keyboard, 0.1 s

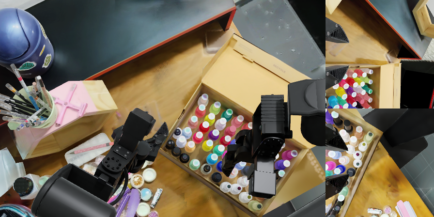R 174 1043 69, -10 94 -33, -99 -5 15, 45. L -22 992 178, 35 73 58, 86 0 -52, 45. Camera 1203, 0 98 21, 100 0 0

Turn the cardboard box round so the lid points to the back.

R> d10 r1 s3 k1 e2 L> d9 f3 w7 k1
